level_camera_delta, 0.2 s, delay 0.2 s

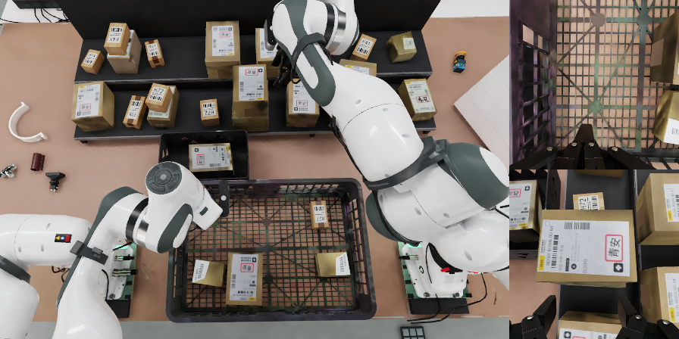R 60 768 590, -34 94 -2, -4 0 100, 71. L -146 894 194, 9 100 2, 5 2 -100, 0. Camera 1040, -1 94 34, 100 1 0

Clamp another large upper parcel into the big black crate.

R500500500500500500501 L516450638499500490499
